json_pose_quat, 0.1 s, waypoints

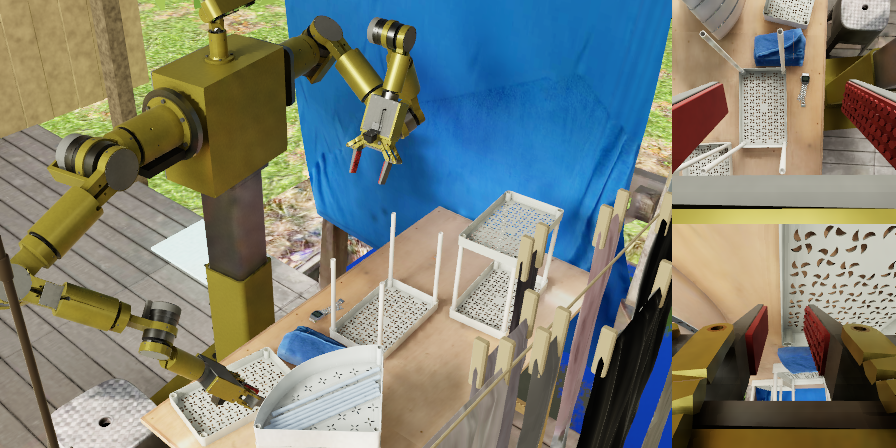R 367 -369 66, 21 59 -78, -94 33 0, 28. L 359 104 417, -3 -42 -91, -100 7 -1, 80. Camera 1217 -1297 1401, -46 68 -56, 83 56 0
{"right": {"position": [0.367, -0.369, 0.066], "rotation": [0.271, -0.547, 0.768, 0.193], "gripper": 0.028}, "left": {"position": [0.359, 0.104, 0.417], "rotation": [0.157, 0.664, -0.716, 0.150], "gripper": 0.080}}

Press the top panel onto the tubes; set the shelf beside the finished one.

{"right": {"position": [0.368, -0.378, 0.066], "rotation": [0.269, -0.549, 0.769, 0.188], "gripper": 0.030}, "left": {"position": [0.357, 0.104, 0.415], "rotation": [0.160, 0.665, -0.714, 0.148], "gripper": 0.083}}
